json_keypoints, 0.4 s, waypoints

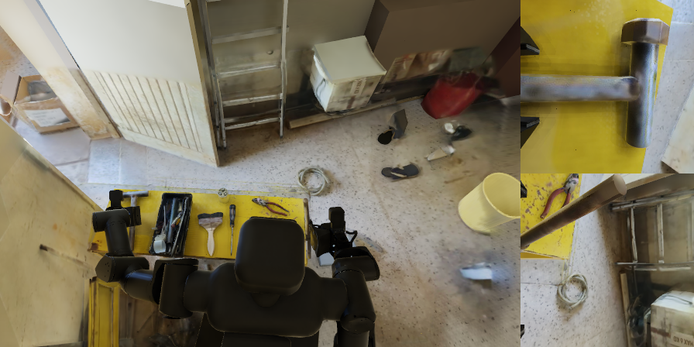R 352 -227 242, 79 13 -60, 16 -99 0, 105. L 392 662 19, 42 7 -90, 21 -98 2, 61. Camera -122 15 1332, 53 2 -85, 6 -100 1
{"right": {"points": [257.3, -242.4, 313.7, 342.3, -165.4, 242.1, 362.7, -288.3, 242.5]}, "left": {"points": [341.2, 653.5, 127.8, 400.3, 622.7, 20.0, 383.3, 701.9, 18.6]}}

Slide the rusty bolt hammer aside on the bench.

{"left": {"points": [342.4, 652.8, 127.0, 395.1, 651.6, 18.7, 390.9, 671.2, 18.3]}}
